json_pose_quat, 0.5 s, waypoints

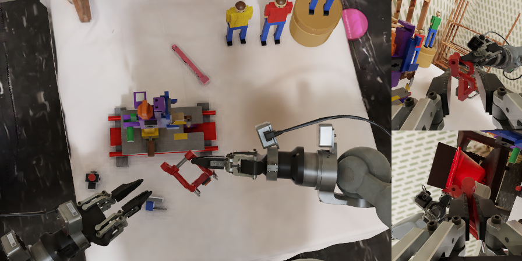R 322 -26 230, 31 95 -8, 31 -18 -94, 10. L 295 81 246, 36 -93 -1, -83 -33 45, 26. Camera 107 33 1359, 23 -6 -97, -25 -97 0
{"right": {"position": [0.322, -0.026, 0.230], "rotation": [0.642, -0.733, -0.014, -0.224], "gripper": 0.010}, "left": {"position": [0.295, 0.081, 0.246], "rotation": [0.520, 0.664, -0.258, 0.471], "gripper": 0.026}}

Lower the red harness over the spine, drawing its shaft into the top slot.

{"right": {"position": [0.316, -0.010, 0.238], "rotation": [0.668, -0.714, -0.012, -0.211], "gripper": 0.000}, "left": {"gripper": 0.024}}
